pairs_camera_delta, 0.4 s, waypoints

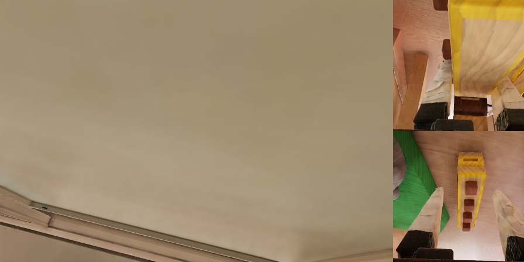R 62 6 983, 17 46 87, 3 -88 47, 49. L 183 116 759, 26 40 88, -6 -90 43, 31. Camera 952, 0 -46 -89

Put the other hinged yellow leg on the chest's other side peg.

R: position x=+10 y=+13 z=+34 rotation rx=+1.0 ry=+0.4 rz=-1.2 grip=+1 | L: position x=-1 y=+1 z=-1 rotation rx=-0.4 ry=-0.2 rz=+0.0 grip=-31
